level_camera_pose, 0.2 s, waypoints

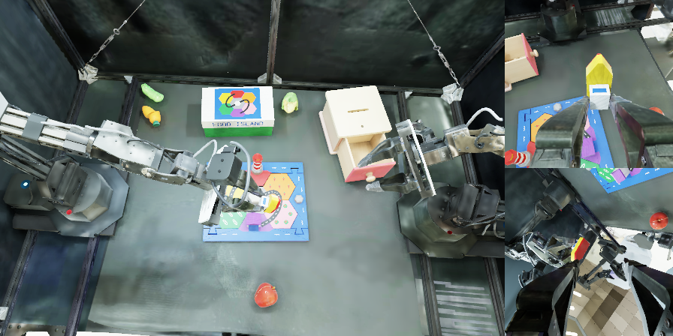R 235 611 260, -85 52 -10, 44 61 -66, 45. L 20 635 213, 86 47 -18, -20 0 -98, 20. Camera 890, 1 91 41, 100 -1 0
R559653315415552490544561434045 L505659303586547482480500402020

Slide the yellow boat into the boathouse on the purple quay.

R559653315415552491544561434046 L504660298582552478483485403000
